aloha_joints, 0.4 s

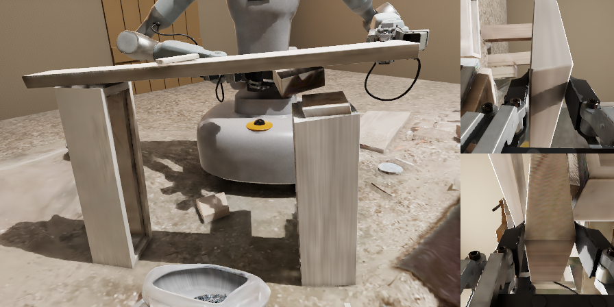R joints -46 43 -44 123 120 25 -15, 341 89 490, 67 74 5, 0 6 -100, 42. L joints 105 -54 -55 -127 -129 10 6, 432 317 557, 97 -25 1, -3 -5 100, 28. Camera 1198 171 643, -89 -23 -40, -23 97 -5
[1.835, -0.951, -0.959, -2.211, -2.248, 0.167, 0.102, 0.31, -0.804, 0.742, -0.776, 2.143, 2.097, 0.442, -0.264, 0.46]

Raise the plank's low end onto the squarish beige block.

[1.835, -0.951, -0.959, -2.211, -2.248, 0.167, 0.102, 0.14, -0.740, 0.878, -0.745, 2.055, 2.121, 0.439, -0.184, 0.10]
